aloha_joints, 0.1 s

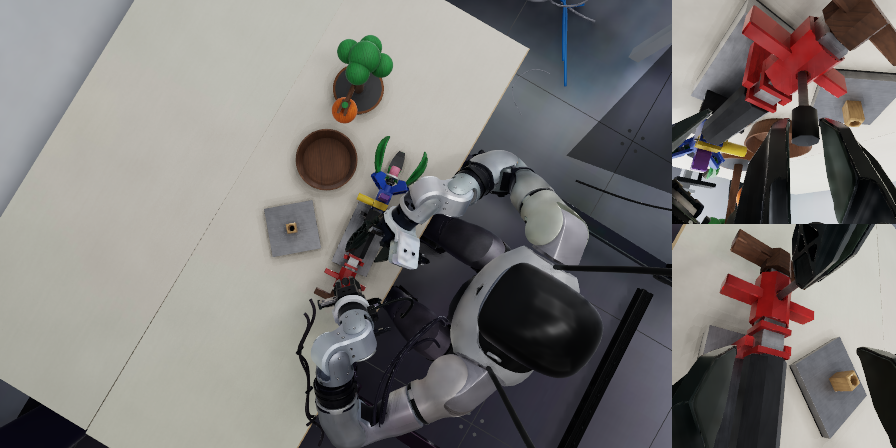R joints -42 -29 34 -35 -12 37 63, 234 51 127, 17 79 -58, 83 21 52, 68. L joints -55 67 -22 -21 32 -83 -64, 234 117 128, 33 -30 -89, 64 77 -2, 13. Camera 293 65 1083, 2 -3 -100, -83 -56 0
[-0.962, 1.178, -0.379, -0.368, 0.565, -1.440, -1.109, 0.16, -0.734, -0.513, 0.600, -0.607, -0.217, 0.638, 1.092, 0.84]

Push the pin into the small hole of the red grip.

[-0.989, 1.196, -0.426, -0.395, 0.620, -1.396, -1.054, 0.00, -0.734, -0.513, 0.600, -0.607, -0.217, 0.638, 1.092, 0.86]
